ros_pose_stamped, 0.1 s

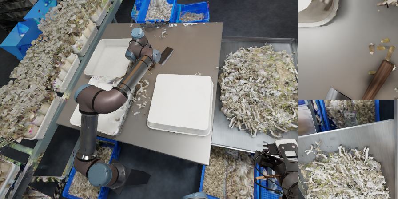R 378 -357 441, 51 -1 -86, -2 100 -2, 88. L 864 428 133, 21 -1 -98, -21 97 -6, 87. Camera 196 -136 1058, 31 40 -86, 44 -86 -24
right_pose: {position: {x: 0.3782, y: -0.3571, z: 0.4413}, orientation: {x: -0.011, y: 0.964, z: -0.008, w: 0.267}}
right_gripper: {position: 0.0876}
left_pose: {position: {x: 0.8638, y: 0.4278, z: 0.1332}, orientation: {x: -0.111, y: 0.988, z: -0.017, w: 0.103}}
left_gripper: {position: 0.0873}

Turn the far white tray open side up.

left_pose: {position: {x: 0.8010, y: 0.3772, z: 0.1551}, orientation: {x: -0.355, y: 0.934, z: -0.008, w: 0.040}}
left_gripper: {position: 0.0876}
